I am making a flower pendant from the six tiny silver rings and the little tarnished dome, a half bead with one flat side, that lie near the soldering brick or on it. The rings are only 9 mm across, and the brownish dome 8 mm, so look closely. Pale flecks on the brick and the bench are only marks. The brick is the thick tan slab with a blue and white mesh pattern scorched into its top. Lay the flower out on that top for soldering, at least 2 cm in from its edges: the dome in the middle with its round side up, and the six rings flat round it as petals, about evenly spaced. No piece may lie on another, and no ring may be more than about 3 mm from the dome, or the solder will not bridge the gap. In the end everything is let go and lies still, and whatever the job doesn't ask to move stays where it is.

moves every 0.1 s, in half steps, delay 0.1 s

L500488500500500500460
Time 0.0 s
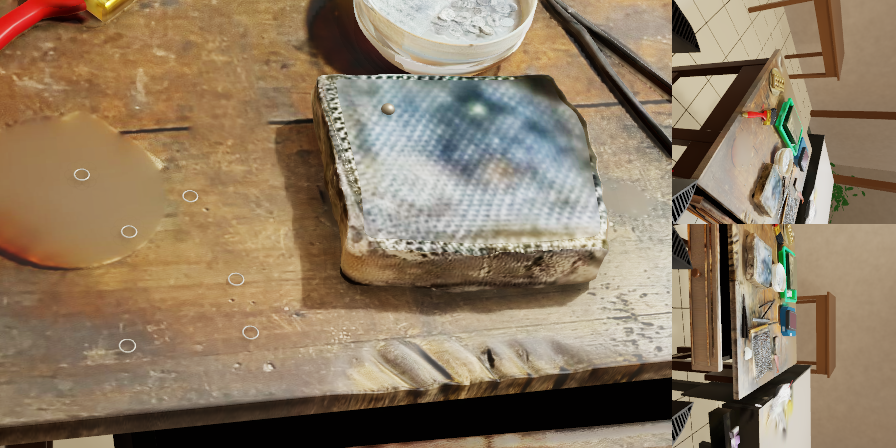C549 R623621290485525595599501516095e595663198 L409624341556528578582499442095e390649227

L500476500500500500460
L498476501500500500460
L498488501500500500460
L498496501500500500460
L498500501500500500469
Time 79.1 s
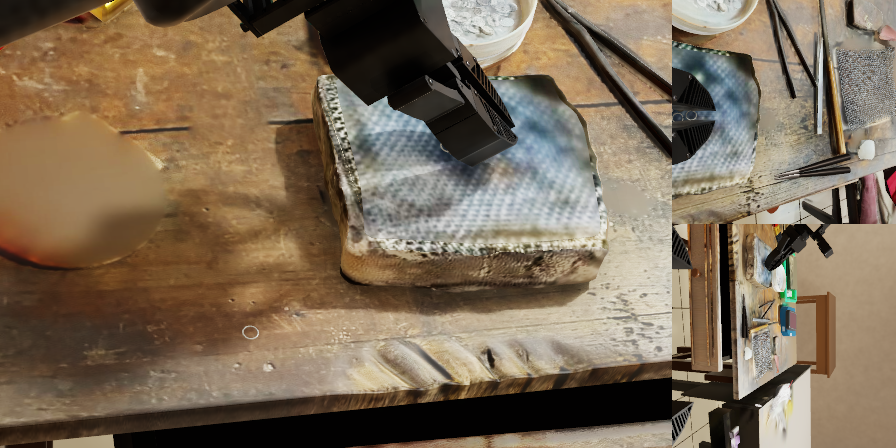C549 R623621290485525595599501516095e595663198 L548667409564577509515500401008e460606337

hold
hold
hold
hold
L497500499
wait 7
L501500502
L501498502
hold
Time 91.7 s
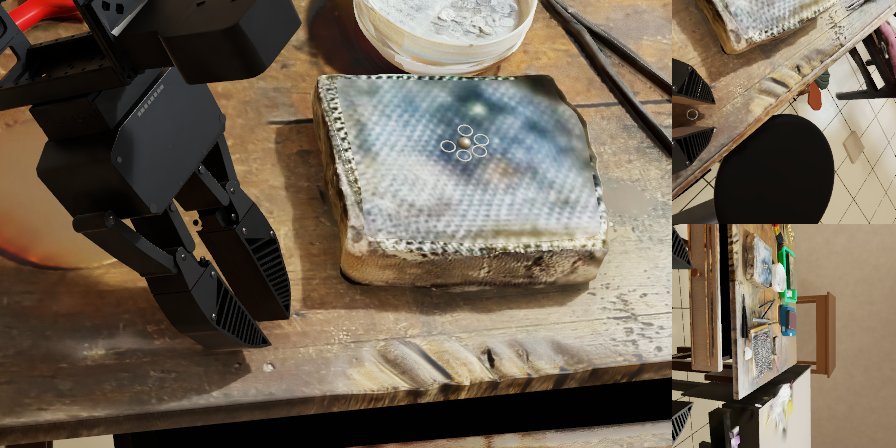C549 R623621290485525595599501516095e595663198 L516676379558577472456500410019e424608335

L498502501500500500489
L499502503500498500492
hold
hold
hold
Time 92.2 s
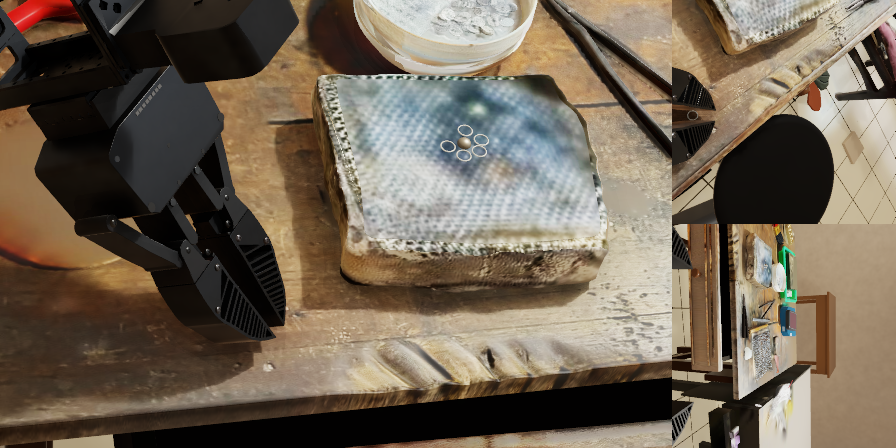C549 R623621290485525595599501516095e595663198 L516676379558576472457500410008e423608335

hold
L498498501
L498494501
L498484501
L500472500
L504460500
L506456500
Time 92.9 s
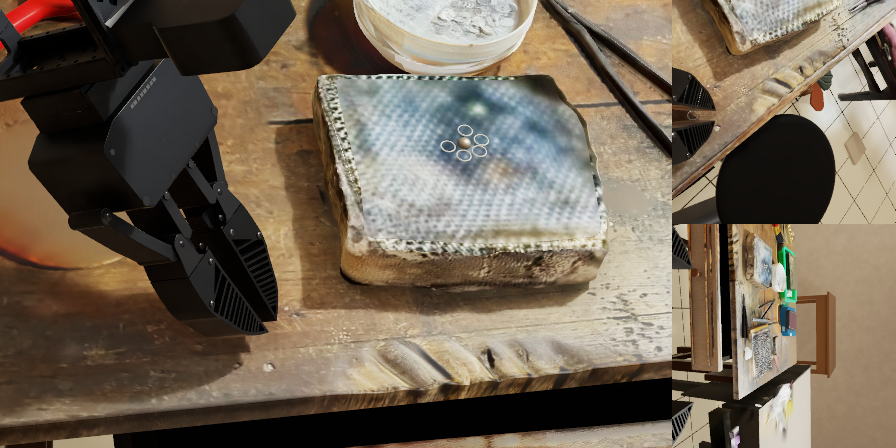C549 R623621290485525595599501516095e595663198 L515675380557577473458499409008e423607335

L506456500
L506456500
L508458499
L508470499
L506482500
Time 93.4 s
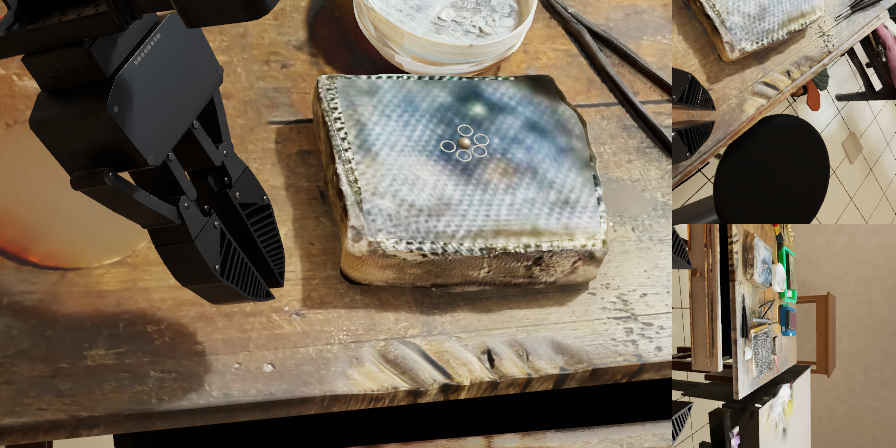C549 R623621290485525595599501516095e595663198 L515668380557577473458500409008e422604334

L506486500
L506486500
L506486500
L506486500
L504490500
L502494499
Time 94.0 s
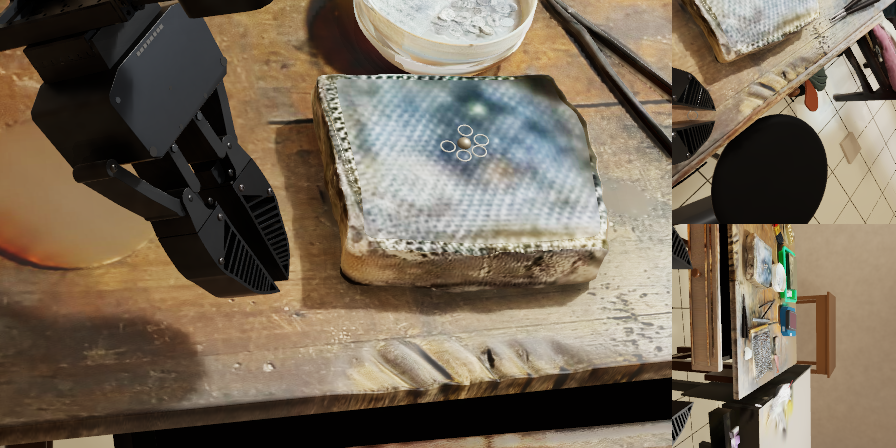C549 R623621290485525595599501516095e595663198 L515667380558577473457500410008e422603334

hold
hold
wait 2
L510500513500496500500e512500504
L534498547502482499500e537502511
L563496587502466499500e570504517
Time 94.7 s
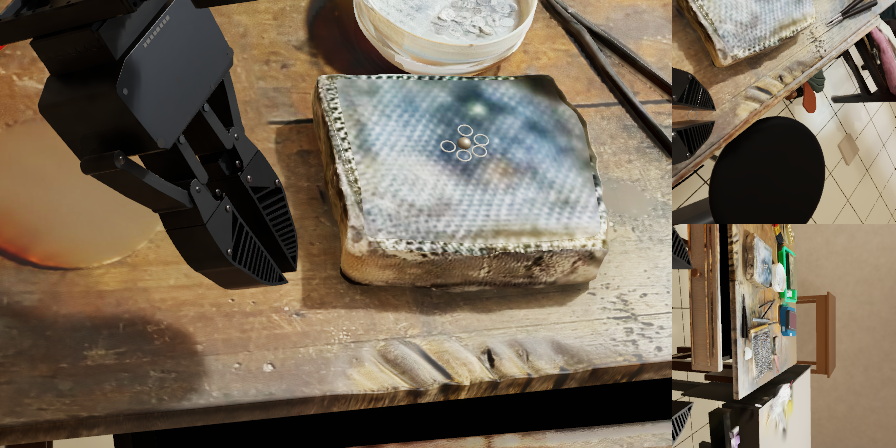C549 R623621290485525595599501516095e595663198 L517666382559577475460500408008e425603335

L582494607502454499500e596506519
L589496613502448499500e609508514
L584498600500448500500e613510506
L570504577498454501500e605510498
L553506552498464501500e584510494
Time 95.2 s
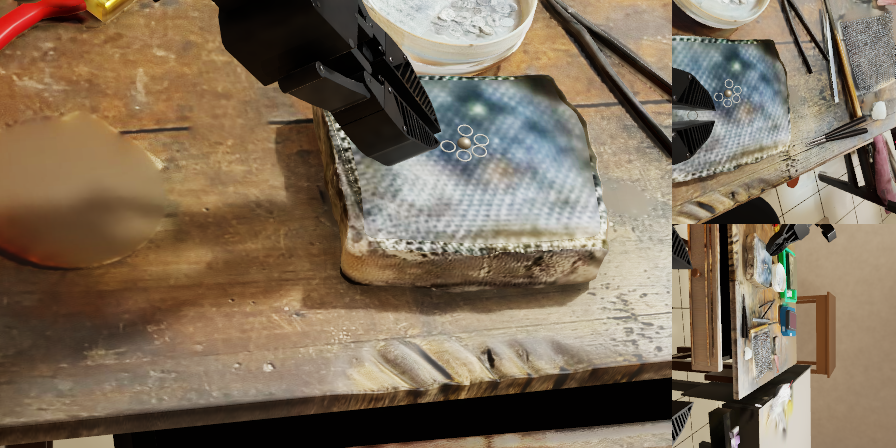C549 R623621290485525595599501516095e595663198 L538664407564576501500501400008e448605338

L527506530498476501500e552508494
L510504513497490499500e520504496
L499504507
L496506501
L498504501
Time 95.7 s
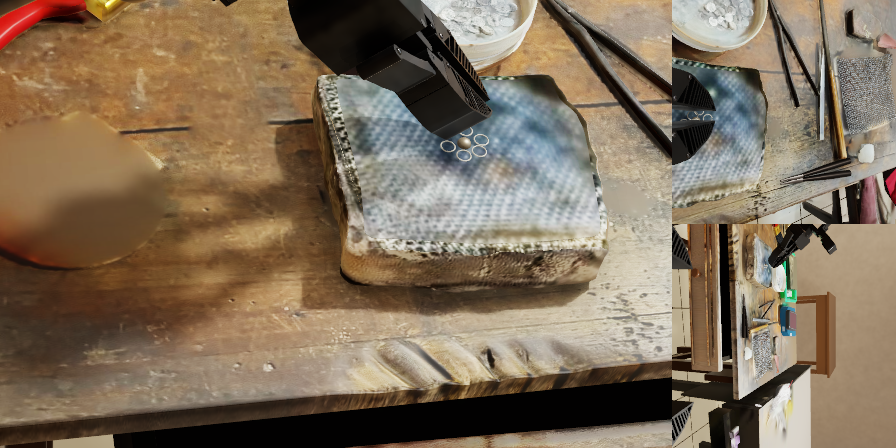C549 R623621290485525595599501516095e595663198 L544665412564576509514500401008e458606337

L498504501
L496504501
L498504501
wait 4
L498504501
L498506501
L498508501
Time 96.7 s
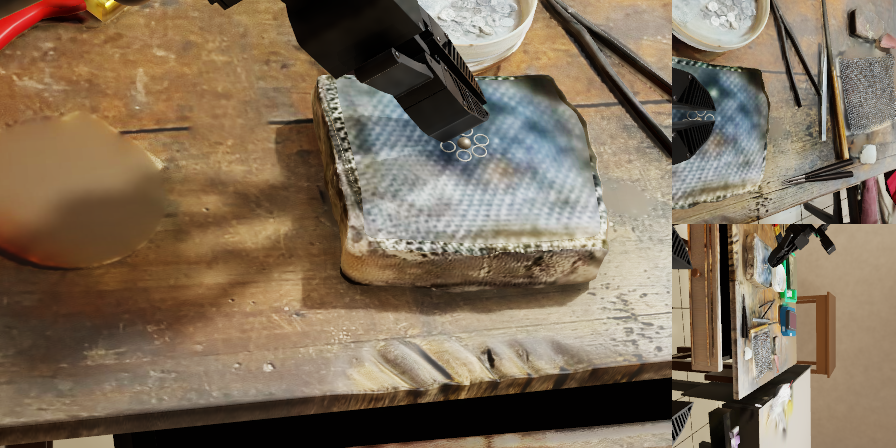C549 R623621290485525595599501516095e595663198 L544665412564576509514500401008e458606337

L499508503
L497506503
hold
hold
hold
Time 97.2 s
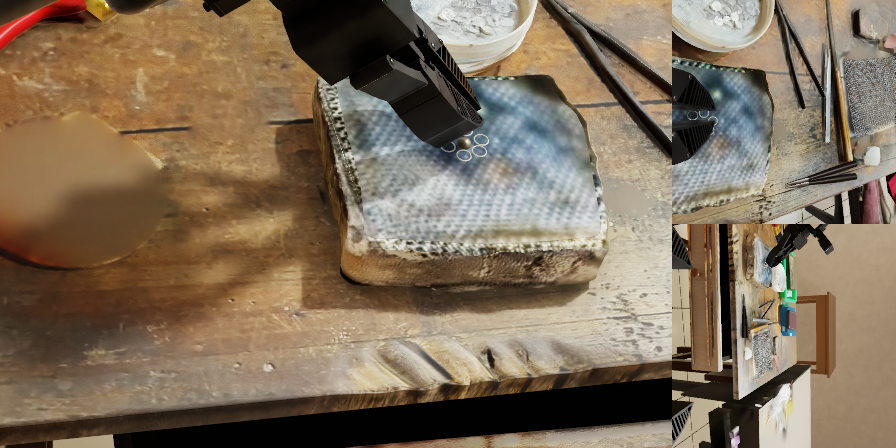C549 R623621290485525595599501516095e595663198 L543667413564576509514500401008e458607337

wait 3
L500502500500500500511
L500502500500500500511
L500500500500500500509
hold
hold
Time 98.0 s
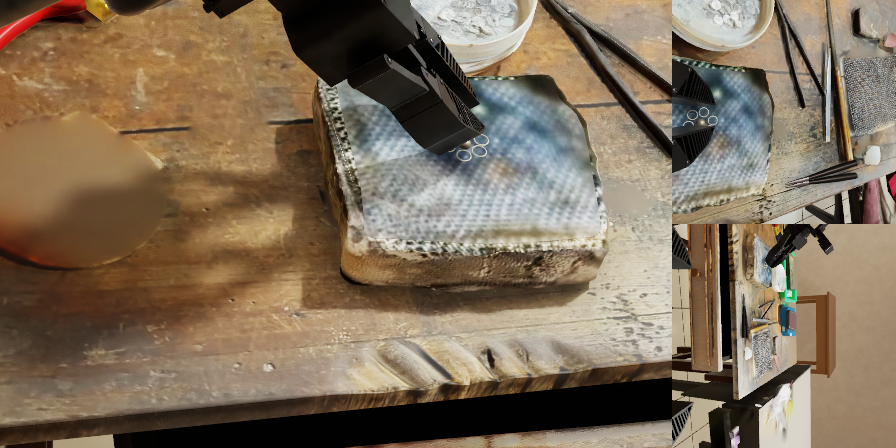C549 R623621290485525595599501516095e595663198 L543667412564576509514500401018e458607337

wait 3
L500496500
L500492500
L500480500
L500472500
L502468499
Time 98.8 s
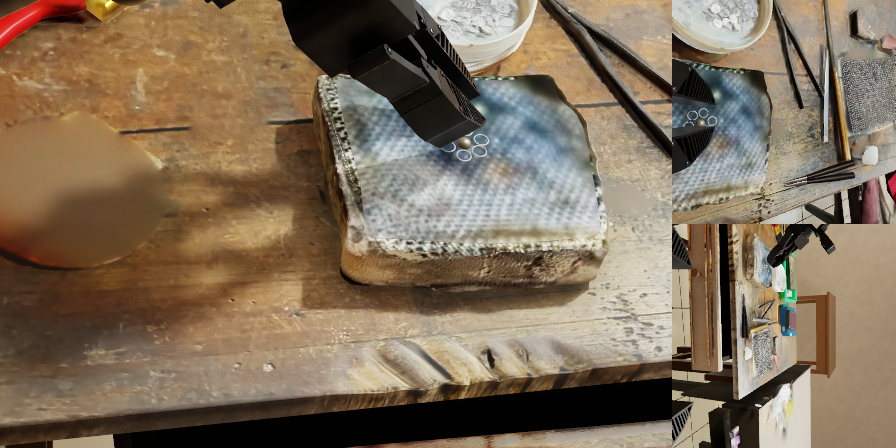C549 R623621290485525595599501516095e595663198 L543665413564577509514500401019e458606337

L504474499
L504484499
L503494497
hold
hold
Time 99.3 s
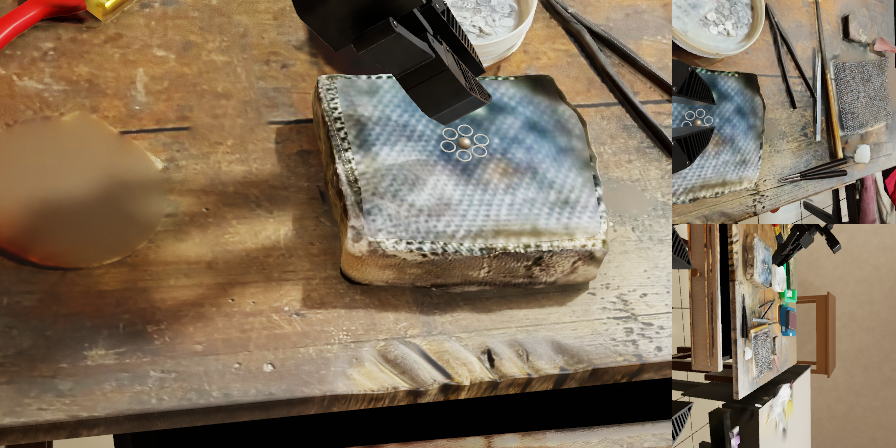C549 R623621290485525595599501516095e595663198 L543661413564577509514500401019e458604337

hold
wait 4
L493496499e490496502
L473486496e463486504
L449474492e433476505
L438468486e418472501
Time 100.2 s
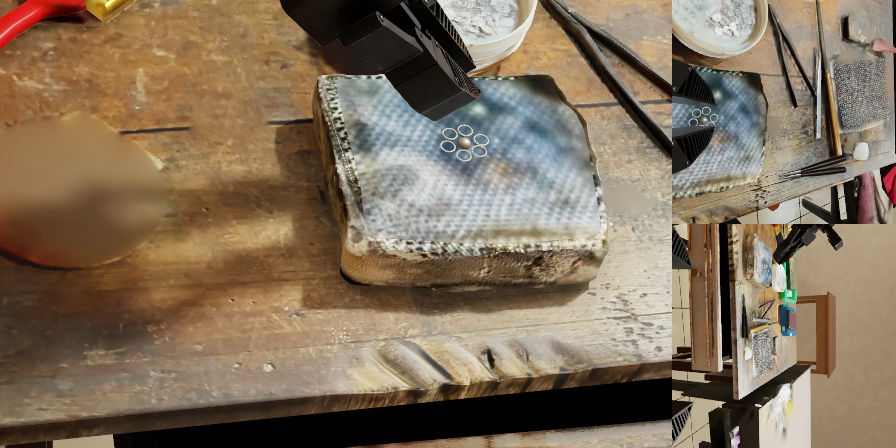C549 R623621290485525595599501516095e595663198 L540659412564576509514499401019e454602337

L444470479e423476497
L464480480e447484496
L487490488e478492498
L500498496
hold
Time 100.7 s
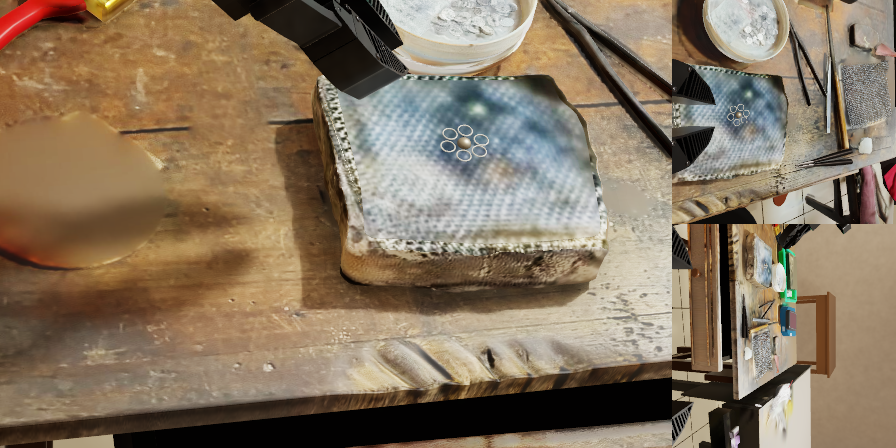C549 R623621290485525595599501516095e595663198 L530654409564576509514500401019e440598337

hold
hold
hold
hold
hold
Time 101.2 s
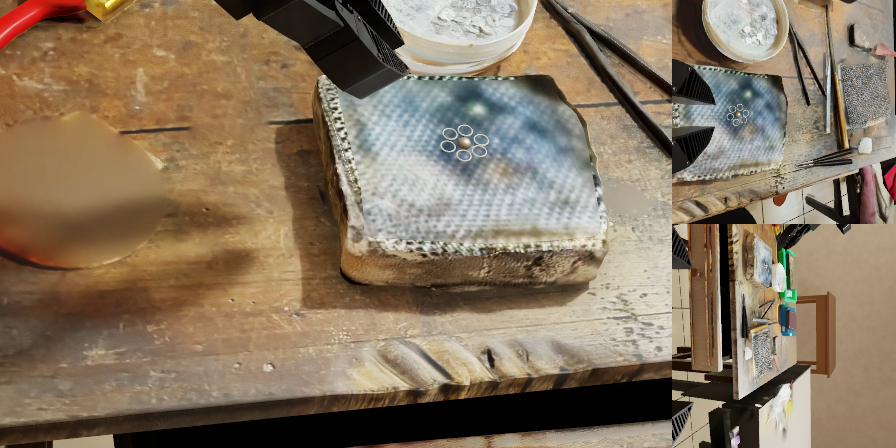C549 R623621290485525595599501516095e595663198 L530654409564576509514500401019e440597337

hold
hold
hold
hold
hold
